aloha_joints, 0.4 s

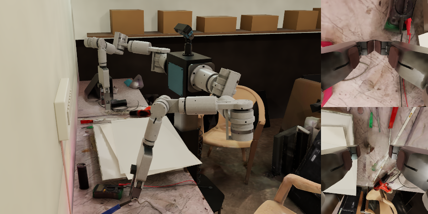R joints 5 49 16 -85 93 110 43, 451 -383 149, 0 -1 -100, -1 -100 1, 101. L joints -20 21 23 -106 -92 69 -17, 548 554 29, 25 -10 -96, -35 -94 0, 15. Torso joints 169. Base. Camera 850 1630 876, -36 -87 -34, -93 38 0
[-0.357, 0.364, 0.407, -1.848, -1.608, 1.203, -0.300, 0.15, 0.094, 0.851, 0.285, -1.488, 1.616, 1.925, 0.757, 1.00, 0.169, 0.000, 0.000, 0.000]

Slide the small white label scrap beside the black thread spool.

[-0.348, 0.386, 0.412, -1.828, -1.608, 1.187, -0.302, 0.15, 0.094, 0.851, 0.285, -1.488, 1.616, 1.925, 0.757, 1.00, 0.169, 0.000, 0.000, 0.000]
